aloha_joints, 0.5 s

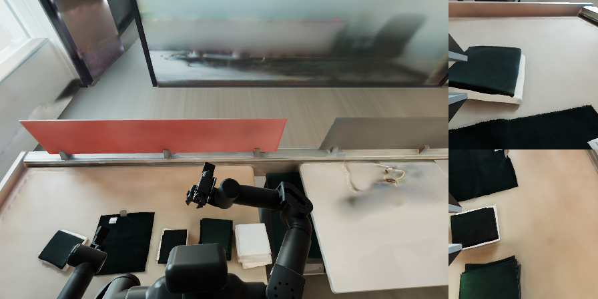R joints -83 -30 76 -116 -173 -9 -84, 387 49 349, 9 30 -95, -24 -92 -31, 35. L joints 33 52 17 -119 27 76 29, 267 624 102, 31 73 -61, -10 -61 -79, 36. Camera -54 -57 1277, 63 -3 -78, -3 -100 2
[0.574, 0.913, 0.301, -2.075, 0.478, 1.330, 0.507, 0.34, -1.457, -0.517, 1.327, -2.022, -3.016, -0.165, -1.461, 0.33]

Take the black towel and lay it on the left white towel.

[1.038, 0.804, 0.763, -2.404, 0.534, 1.120, 0.331, 0.53, -1.457, -0.517, 1.327, -2.023, -3.016, -0.165, -1.461, 0.33]
